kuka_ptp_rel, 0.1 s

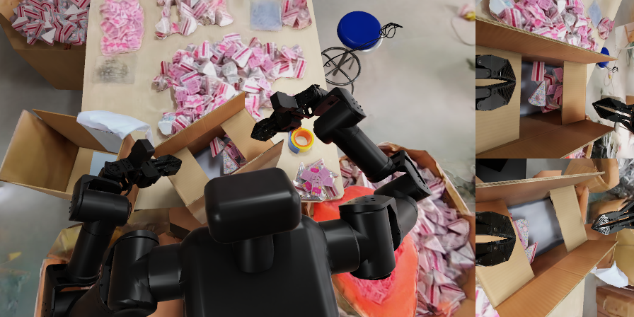R joints -21 -43 24 -120 -3 39 78, 380 -85 380, -6 71 -70, 100 8 -1, 0. L joints 18 43 12 -149 9 63 -60, 326 173 377, 31 -63 -71, -88 -47 3, 0. Camera 3 27 1342, 30 -4 -95, -15 -99 0

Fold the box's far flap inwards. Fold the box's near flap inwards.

R: PTP_REL {A1 0.32, A2 -2.11, A3 -2.43, A4 -2.04, A5 -1.94, A6 -0.63, A7 2.18}
L: PTP_REL {A1 -3.51, A2 1.06, A3 1.15, A4 0.15, A5 1.40, A6 3.15, A7 -1.66}
